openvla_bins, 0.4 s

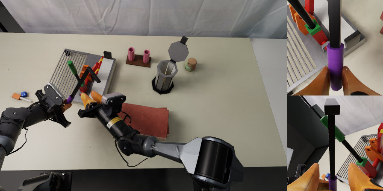R -189 -1 673, -67 -65 37, 57 -12 81, 40. L -294 31 743, 32 -19 93, 69 72 -9, 19. Camera 847, 5 -41 -91

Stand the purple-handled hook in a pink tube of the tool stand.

128 128 128 128 128 128 102 128 128 128 128 128 128 0
